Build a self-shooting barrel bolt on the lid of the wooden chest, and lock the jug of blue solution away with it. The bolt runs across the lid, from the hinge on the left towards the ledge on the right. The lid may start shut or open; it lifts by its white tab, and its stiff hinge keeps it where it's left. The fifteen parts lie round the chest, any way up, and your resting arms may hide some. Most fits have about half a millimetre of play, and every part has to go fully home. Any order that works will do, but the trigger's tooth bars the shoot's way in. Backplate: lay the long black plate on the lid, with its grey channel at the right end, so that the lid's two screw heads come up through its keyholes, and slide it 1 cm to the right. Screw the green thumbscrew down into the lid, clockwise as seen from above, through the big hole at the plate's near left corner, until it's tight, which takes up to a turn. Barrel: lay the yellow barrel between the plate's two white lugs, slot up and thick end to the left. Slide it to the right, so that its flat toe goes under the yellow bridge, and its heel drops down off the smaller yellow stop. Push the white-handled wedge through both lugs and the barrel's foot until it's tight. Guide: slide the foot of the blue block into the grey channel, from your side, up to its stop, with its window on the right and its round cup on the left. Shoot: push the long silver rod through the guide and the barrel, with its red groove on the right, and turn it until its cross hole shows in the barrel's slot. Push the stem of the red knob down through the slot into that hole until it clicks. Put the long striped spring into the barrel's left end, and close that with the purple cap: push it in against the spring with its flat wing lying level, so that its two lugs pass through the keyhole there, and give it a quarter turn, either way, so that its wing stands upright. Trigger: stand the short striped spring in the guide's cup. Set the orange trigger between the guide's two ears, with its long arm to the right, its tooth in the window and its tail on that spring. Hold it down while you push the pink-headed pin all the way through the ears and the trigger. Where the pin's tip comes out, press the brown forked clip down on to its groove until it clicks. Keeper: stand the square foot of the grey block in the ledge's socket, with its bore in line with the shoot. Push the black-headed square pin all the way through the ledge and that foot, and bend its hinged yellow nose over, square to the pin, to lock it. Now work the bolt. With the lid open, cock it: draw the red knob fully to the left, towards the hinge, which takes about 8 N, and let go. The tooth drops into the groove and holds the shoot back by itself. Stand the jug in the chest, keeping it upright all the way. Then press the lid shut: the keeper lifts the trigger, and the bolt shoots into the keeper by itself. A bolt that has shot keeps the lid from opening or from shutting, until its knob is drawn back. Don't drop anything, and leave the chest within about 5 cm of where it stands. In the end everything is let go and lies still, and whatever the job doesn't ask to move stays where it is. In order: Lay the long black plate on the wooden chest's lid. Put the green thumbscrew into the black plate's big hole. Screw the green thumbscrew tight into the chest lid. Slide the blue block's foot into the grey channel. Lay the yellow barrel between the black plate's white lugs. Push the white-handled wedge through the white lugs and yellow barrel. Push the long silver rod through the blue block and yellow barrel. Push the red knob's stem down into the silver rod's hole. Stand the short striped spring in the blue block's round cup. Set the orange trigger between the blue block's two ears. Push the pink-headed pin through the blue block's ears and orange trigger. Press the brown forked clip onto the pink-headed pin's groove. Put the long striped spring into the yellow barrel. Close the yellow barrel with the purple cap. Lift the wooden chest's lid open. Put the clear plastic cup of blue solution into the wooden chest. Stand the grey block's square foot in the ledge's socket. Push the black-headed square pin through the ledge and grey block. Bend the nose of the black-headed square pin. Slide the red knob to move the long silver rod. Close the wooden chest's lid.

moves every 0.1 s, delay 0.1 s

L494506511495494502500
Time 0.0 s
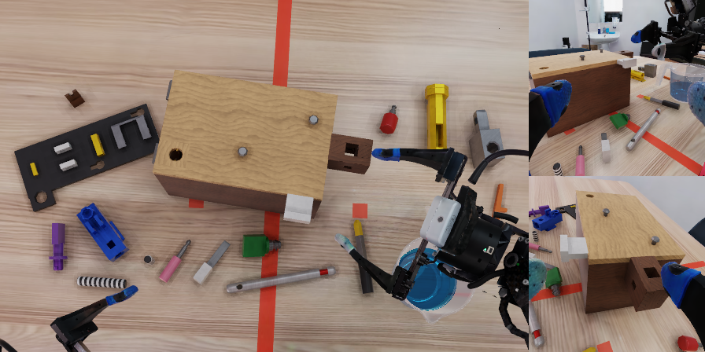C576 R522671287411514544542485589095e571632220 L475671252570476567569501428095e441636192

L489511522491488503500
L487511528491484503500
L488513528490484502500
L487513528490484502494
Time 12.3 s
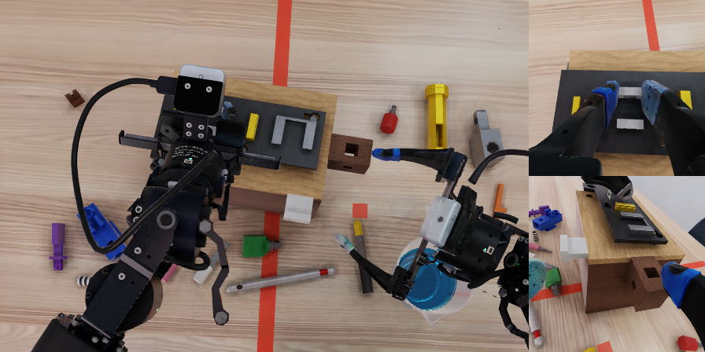C576 R522671287411514544542485589095e571632220 L486672312513562577599500483020e450645227

L499497498
L498496497503499501490
L498496497506498502490
L499500496504499501490
L499504495
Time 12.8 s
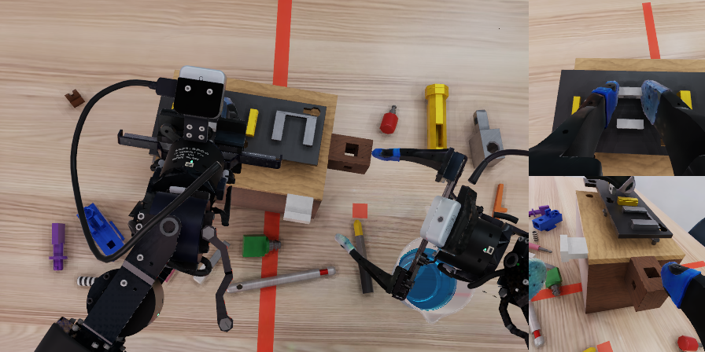C576 R522671287411514544542485589095e571632220 L486670312512558581599502484020e450645226

L499502497
L498501498
L498501499
L498502498
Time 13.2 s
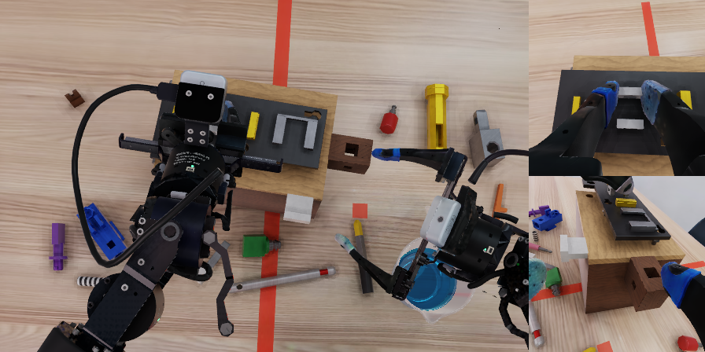C576 R522671287411514544542485589095e571632220 L486670312512558581599502484020e450645226

L498502499
hold
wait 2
L500502500
L500503500
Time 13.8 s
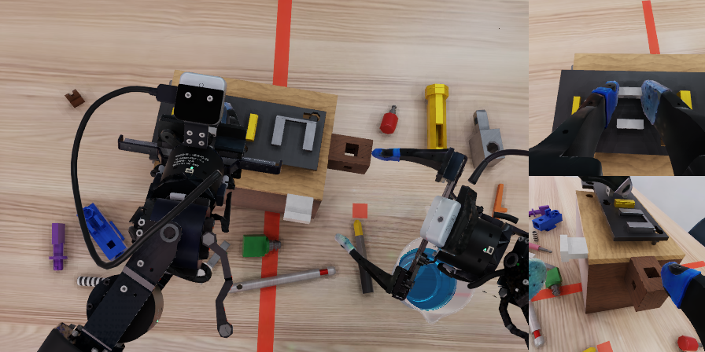C576 R522671287411514544542485589095e571632220 L485670312512557581599502484020e449645225

L500504500
L501504500499499500490
L502503499
L504501498
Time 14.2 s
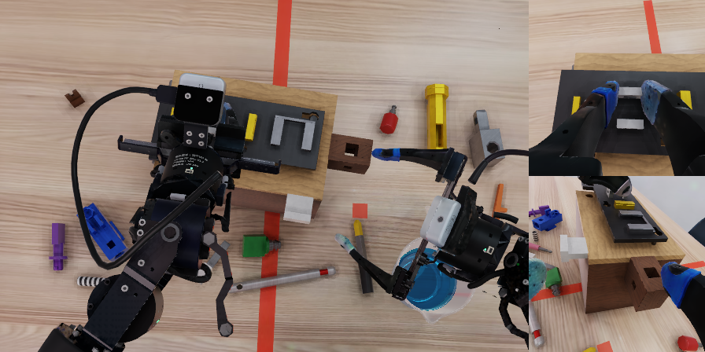C576 R522671287411514544542485589095e571632220 L485671312511558581599502485020e450645225

L502501499
L499500500
L497500500
L497501500
L499501499
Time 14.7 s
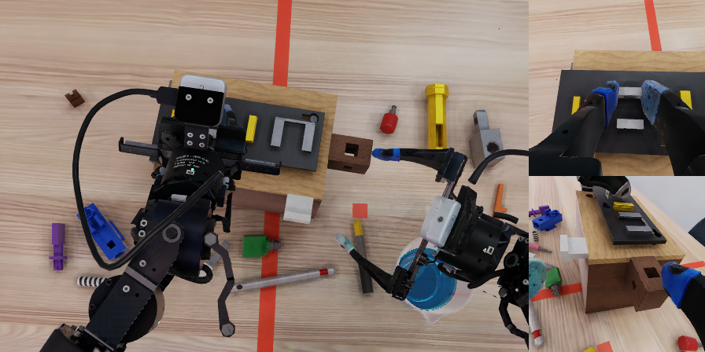C576 R522671287411514544542485589095e571632220 L485671312511558581599502485020e450645225

L501501499
L503501498
L504502497
L501502497
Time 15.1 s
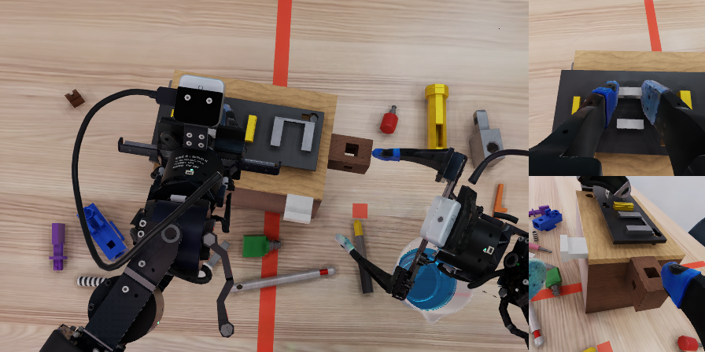C576 R522671287411514544542485589095e571632220 L485671311511558581599502485020e450645225

L499502498
L497503499
L496503499
L498503498
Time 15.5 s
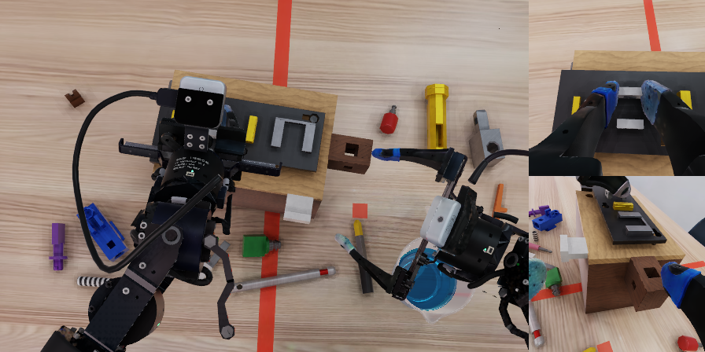C576 R522671287411514544542485589095e571632220 L485671311512557581599502484020e450645225

L500503497
L502503499
L502504501
L502504502
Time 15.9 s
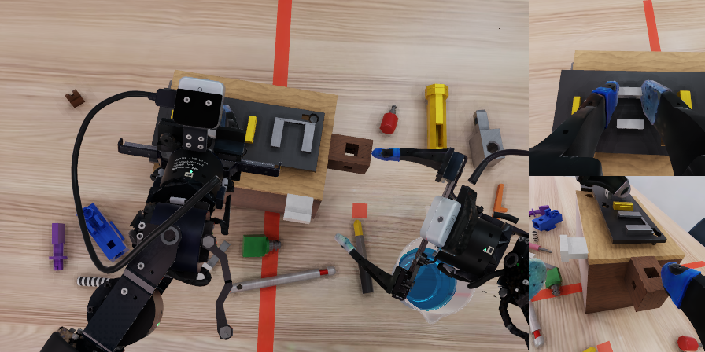C576 R522671287411514544542485589095e571632220 L485671311512557582599502485020e450645225

L502505502
L501505501
L501504501
L501503501
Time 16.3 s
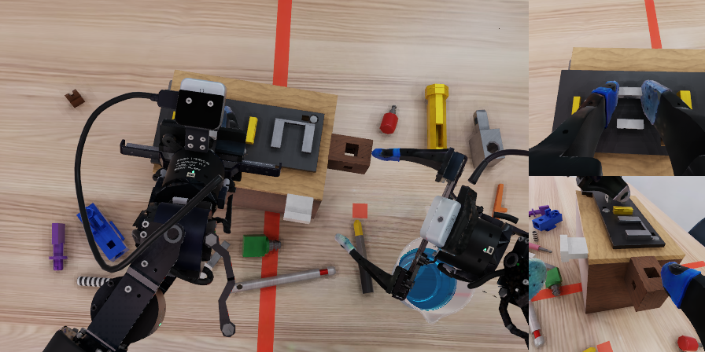C576 R522671287411514544542485589095e571632220 L485673312511557581599502485020e450645225

L501502501
hold
hold
L502501501500501500490
L504501501
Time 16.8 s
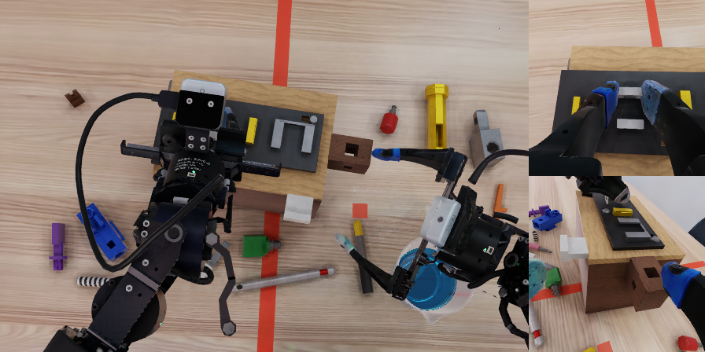C576 R522671287411514544542485589095e571632220 L485673312511557581599502485020e450645225

L504501502500502500490
L504501503500503500490
L503502499500501500490
L502502496499498500490
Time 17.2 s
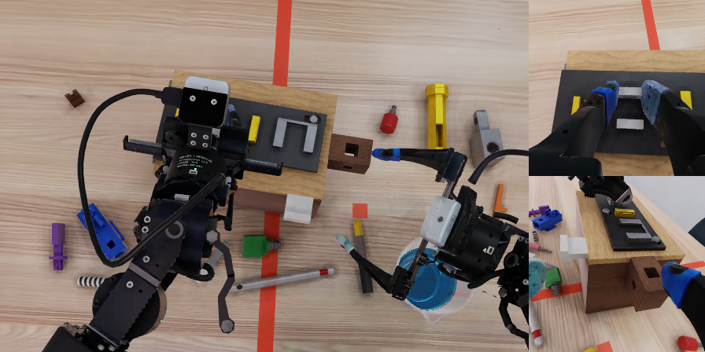C576 R522671287411514544542485589095e571632220 L486674312513557581598502483020e450645225

L503502494
L504501494499498499490
L504501497500500499490
L504501501500502500490
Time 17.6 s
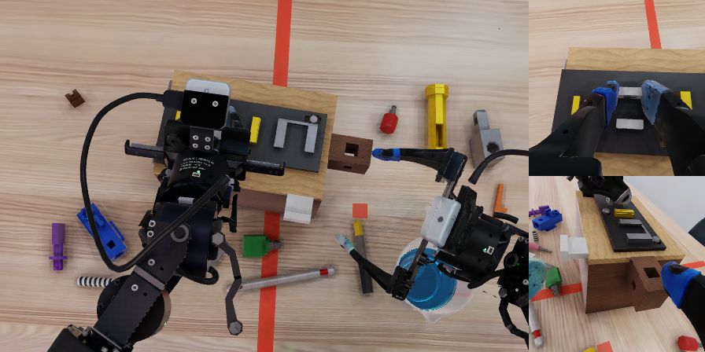C576 R522671287411514544542485589095e571632220 L486674312510557581599502486020e451645225

L504501503500503500490
L506501503500504500490
L506502499
L500500500500500500490
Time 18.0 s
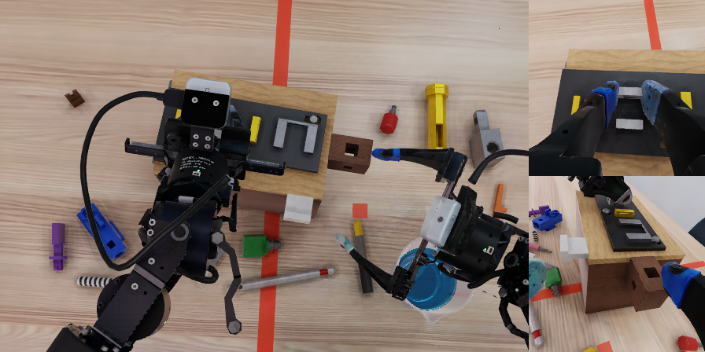C576 R522671287411514544542485589095e571632220 L486674312511557582599503485020e451645225

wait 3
L501501499
L501501498501499499490
L501500500501500499490
L503499504501502500490
L503500501500500500490
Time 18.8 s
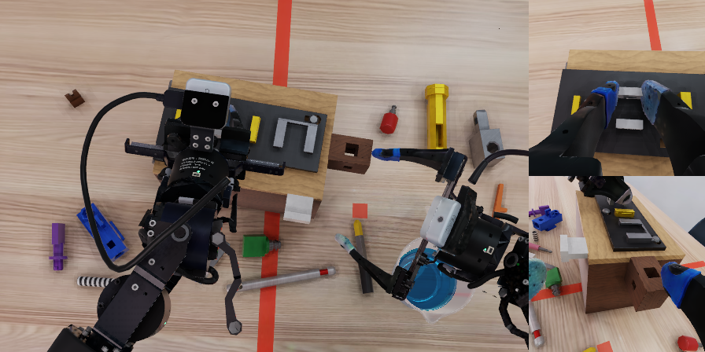C576 R522671287411514544542485589095e571632220 L486674312511556582599503485020e451645225

L503502496499499500490
L503502496
L504501496499499499490
L504501494499498499490
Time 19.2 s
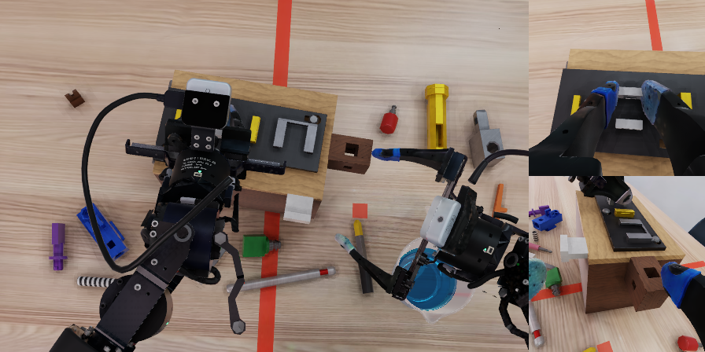C576 R522671287411514544542485589095e571632220 L486674312509556582599503487020e452645225

L505501498500500499490
L505500502500503500490
L505499504500504500490
L507500504500505499490
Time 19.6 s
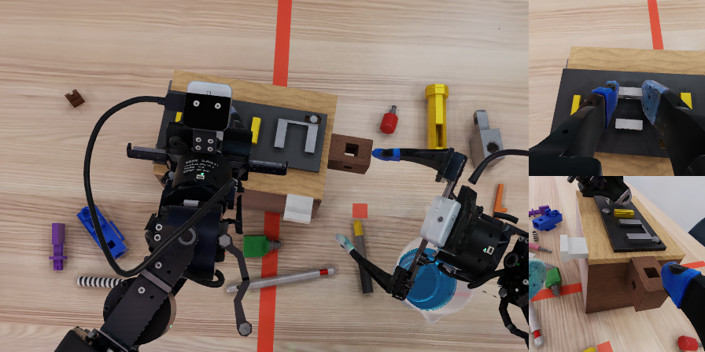C576 R522671287411514544542485589095e571632220 L486674312508556582599503488020e452646225

L507501500500503499490
L507502496499501499490
L508502495
L510502496
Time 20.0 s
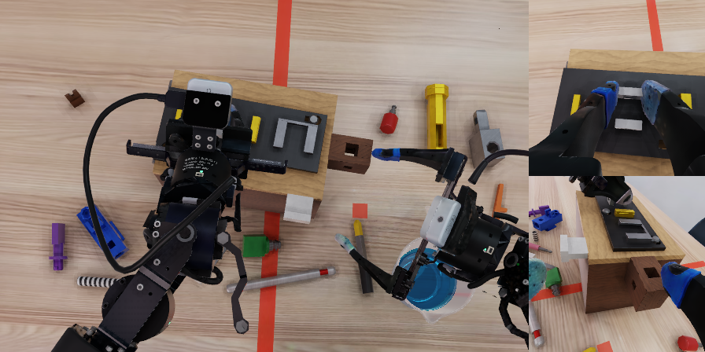C576 R522671287411514544542485589095e571632220 L486674312508556582599504488020e452645225

L511501496
L513500496499502499490
L513500496
L513501497500503498490
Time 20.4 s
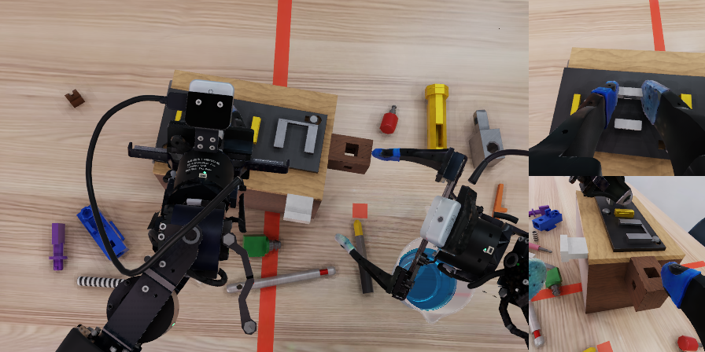C576 R522671287411514544542485589095e571632220 L486673312506556582599504490020e453646225

L513501497499503498490
L512501497499503498490
L512501497499504498490
L512501496499504498490
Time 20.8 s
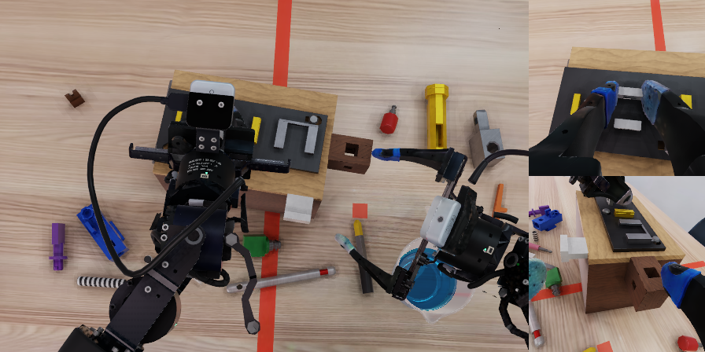C576 R522671287411514544542485589095e571632220 L486673312505556583599504490021e453646225

L512501496499504498490
L512501497499504498490
L509501497500503499490
L507501498
L505501498500502499490
L503501499500501499490
L502501499
L500501499500500499490
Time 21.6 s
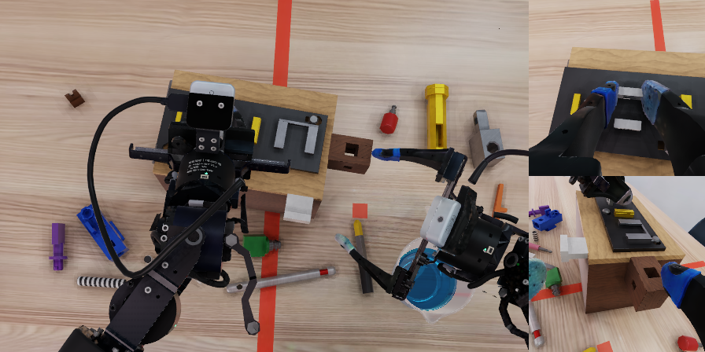C576 R522671287411514544542485589095e571632220 L486673312506556583599504490021e453646225

L502500502500501499490
L504500504500503499490
L505501500500502499490
L504502496499499499490
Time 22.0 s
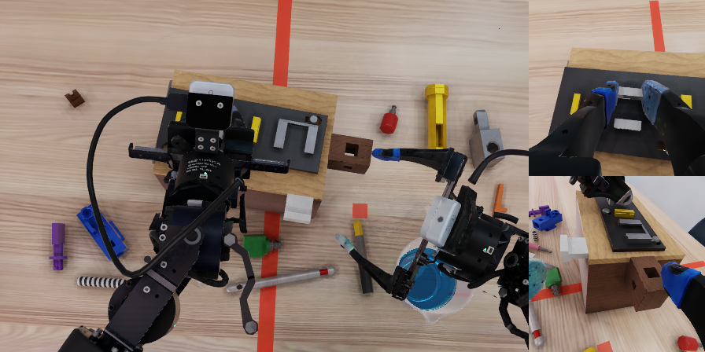C576 R522671287411514544542485589095e571632220 L486674312506555583599504490021e453646225

L504502494499498499490
L505501494499498499490
L505501497500501500490
L506501501500503500490
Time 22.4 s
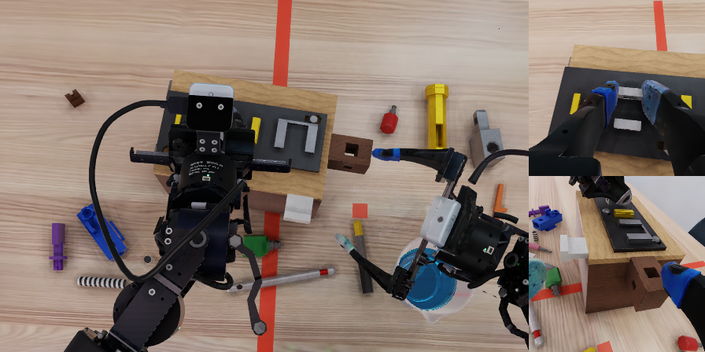C576 R522671287411514544542485589095e571632220 L486674312503555583600504494021e454646225

L507501503500505500490
L509500503500506499490
L509502499499504499490
L509502495499501499490
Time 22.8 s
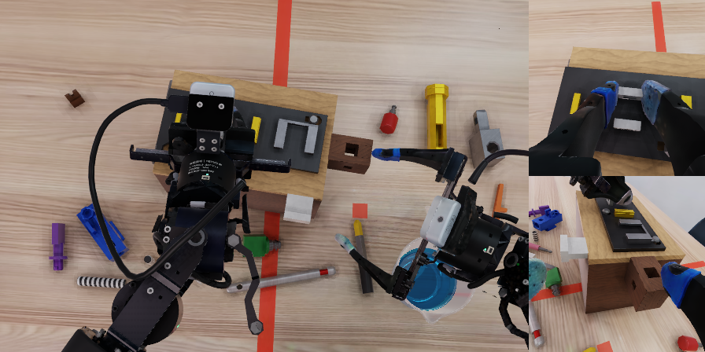C576 R522671287411514544542485589095e571632220 L486674312505555583600504492021e454646225

L510502495
L512502496
L513501497
L514500497499503499490
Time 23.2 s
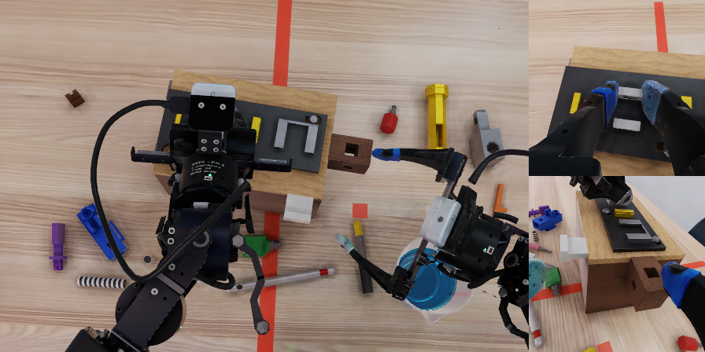C576 R522671287411514544542485589095e571632220 L486673312502555584600505494021e454646225

L515500497499503498490
L517500497499504498490
L516501496499504498490
L516501496499505498490
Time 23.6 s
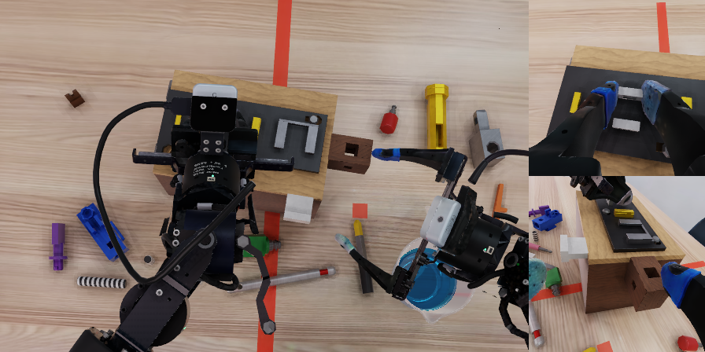C576 R522671287411514544542485589095e571632220 L486673312500555584600506496021e455646225

L516501496499505498490
L516501496498505498490
L516501496498505498490
L516501497499505498490
L516501497499505498490
L516501497499505497490
L513501497499504498490
L510502496499503498490
L510502496499503498490
L508501497500502499490
L505501498500501499490
L506500498
L507500498
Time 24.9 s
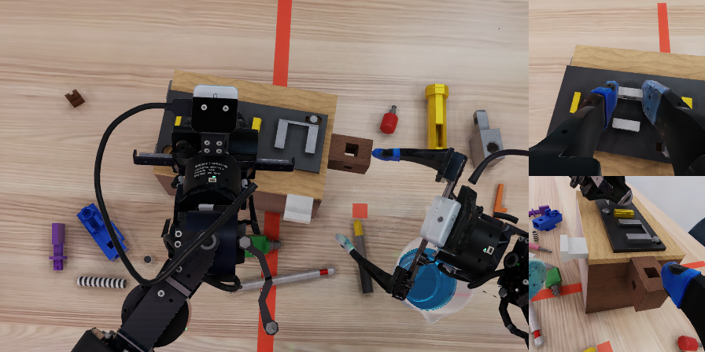C576 R522671287411514544542485589095e571632220 L486673312500554584600506496021e455646224

L508500497e507501495
L506500497e507501495
L504502497
L504502497
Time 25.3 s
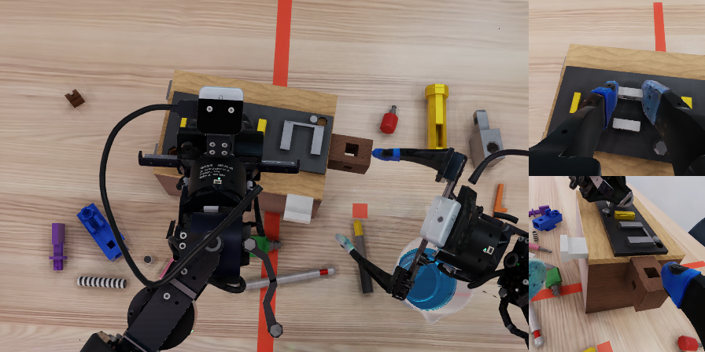C576 R522671287411514544542485589095e571632220 L488673311501554584600505496021e457646224

L504502497
L505503496
L506502497
L508502498
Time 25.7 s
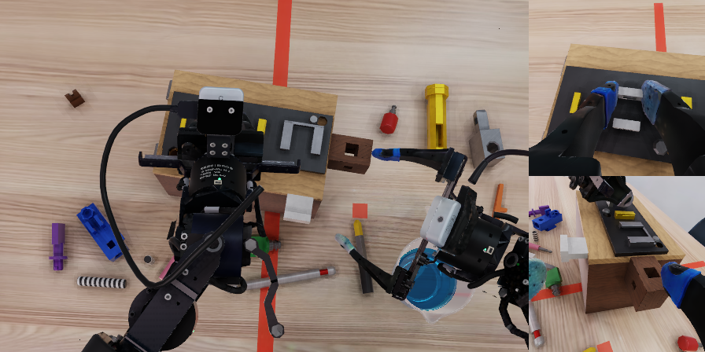C576 R522671287411514544542485589095e571632220 L488673311500554584600505496021e457646224

L508501499
L508500499
L508501498
L508501498
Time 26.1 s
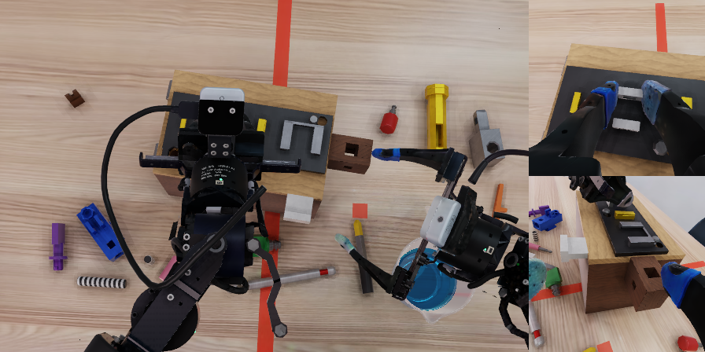C576 R522671287411514544542485589095e571632220 L488673311499554584600506497021e457646224

L508501498
L508501498
L508501498
L508501498
L505500499
L502499500500502499490
L502499500500502499514
L502501499499501500508
L501500500500501500506
hold
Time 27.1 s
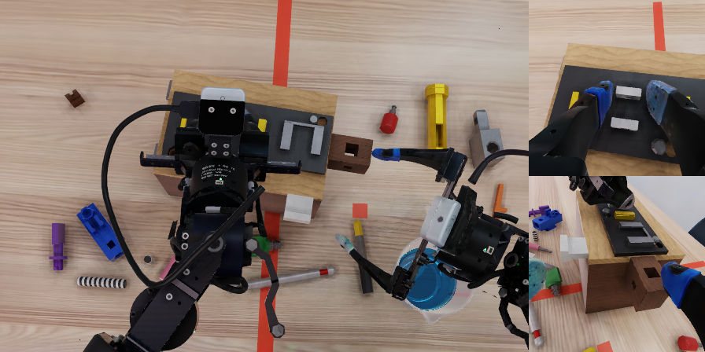C576 R522671287411514544542485589095e571632220 L488674311501555584600505495029e457646223

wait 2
L500495489
L500489480499500500500
L501491476499503502500
L501492477500506503500
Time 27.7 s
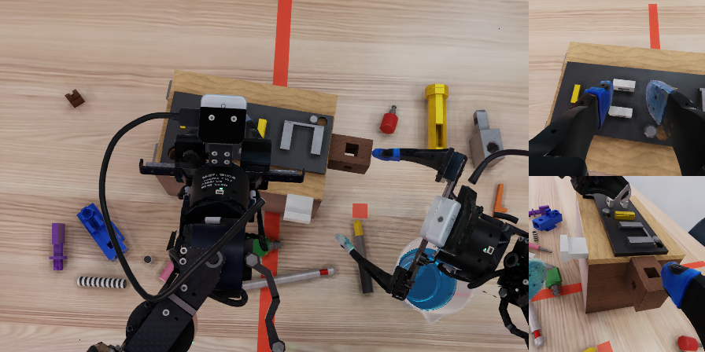C576 R522671287411514544542485589095e571632220 L489669306503554584600505493029e455646220

L500498478499511504500e485498481
L500502479499516505500e481496482
L496507478498516506500
L494510477498515506500
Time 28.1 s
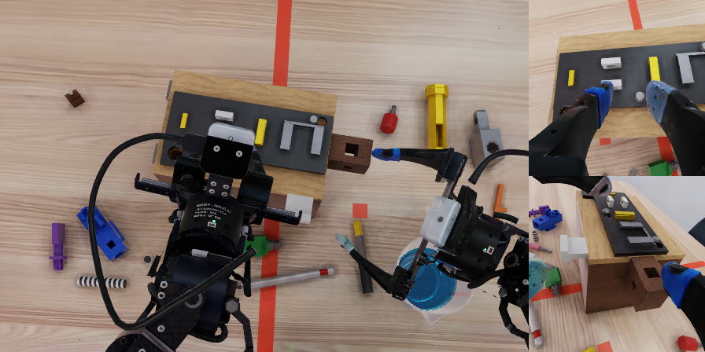C576 R522671287411514544542485589095e571632220 L491668298517555582596511473029e448645214

L496511476499516506505
L497512475499517507505
L498514475499517506507
L499515475500517506505
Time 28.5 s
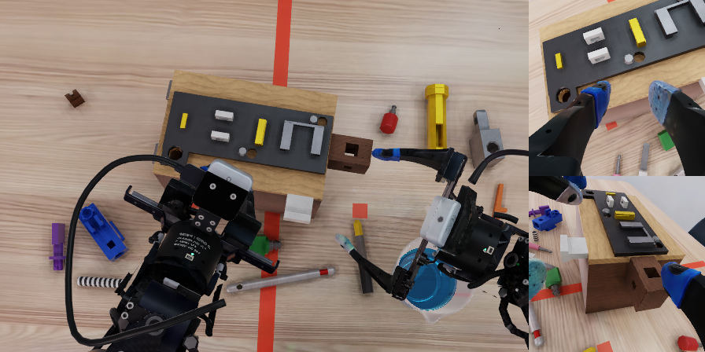C576 R522671287411514544542485589095e571632220 L490672290532557576585517451035e438641211

L498518474500517506507
L498519474500517506505
L496520478500517507507
L495521481499518507505
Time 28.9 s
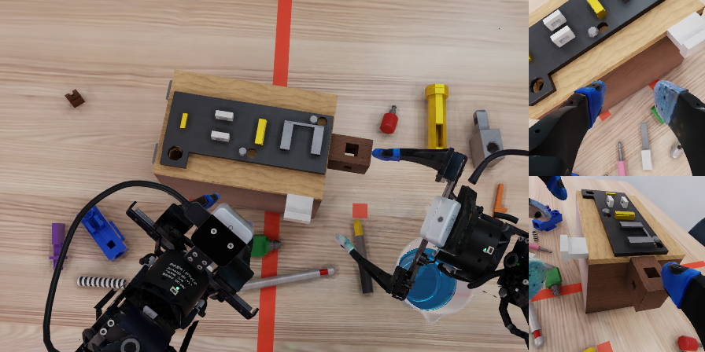C576 R522671287411514544542485589095e571632220 L491677280546558567569524432043e430637209

L495521485499517506507
L495520488499517505505
L496519493500517504506
L495519497500517504500
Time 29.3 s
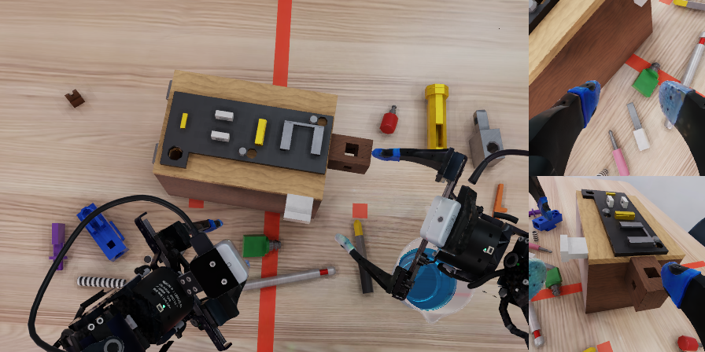C576 R522671287411514544542485589095e571632220 L491686274559562552548525416051e425634212

L496518499499516504500
L497515503500513504500
L498511504501510502500
L498509503500508502500
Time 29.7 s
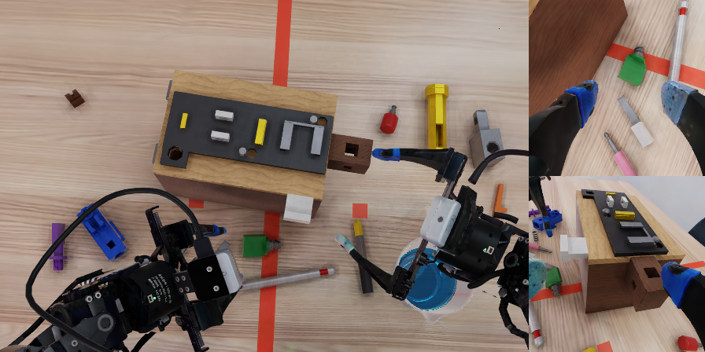C576 R522671287411514544542485589095e571632220 L490692272565565538530524408053e424633217

L498508502500507502500
L499507503501507501500
L499507502500506501500
L499507502500506501500
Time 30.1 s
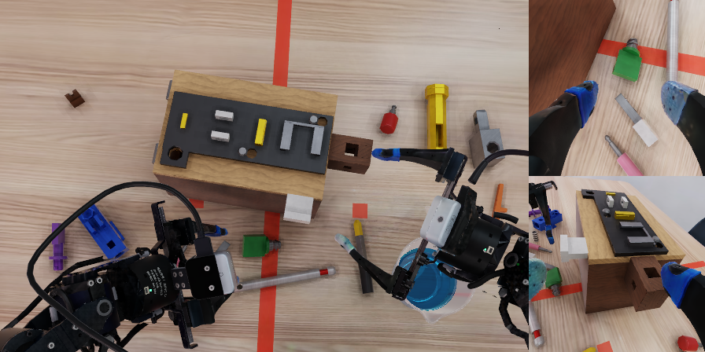C576 R522671287411514544542485589095e571632220 L490696272567567531520524405053e424634221

L500506502500505501500
L500503503
L501500503
L501499502
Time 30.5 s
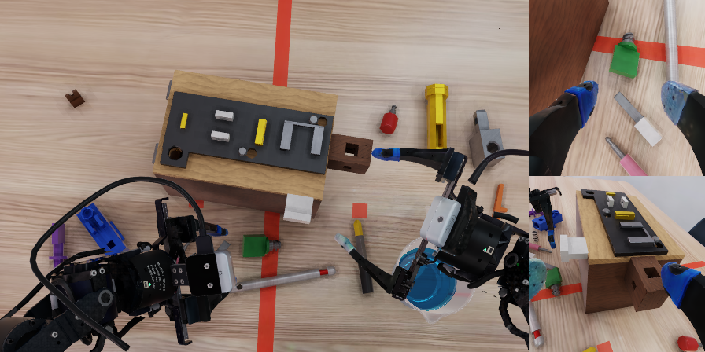C576 R522671287411514544542485589095e571632220 L490697272568568528516524404053e425634223

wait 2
L505505505501500501500
L509510508
L514511509501499501495
L515510510501499500495
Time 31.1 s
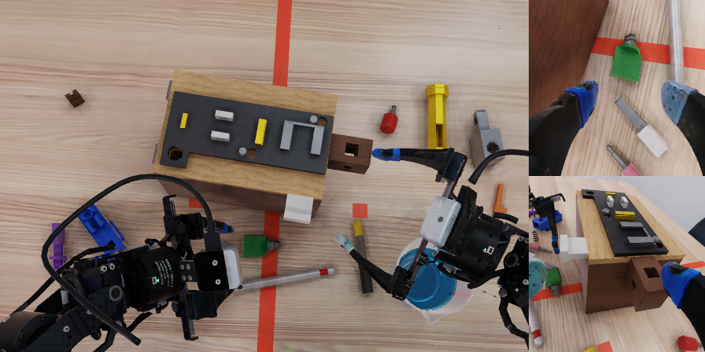C576 R522671287411514544542485589095e571632220 L492701274567569528515524404051e428636224

L516510509
L514511508
L510506506
L505501503
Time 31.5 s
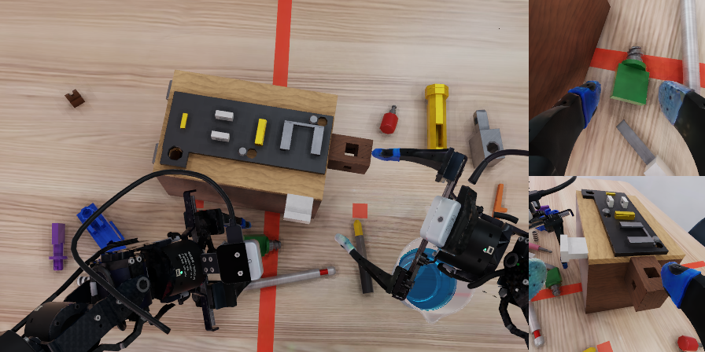C576 R522671287411514544542485589095e571632220 L497705276567569528516524404049e433639227

L500499502
L499500501500500500460
L499500501500500500460
L499499502501500500466
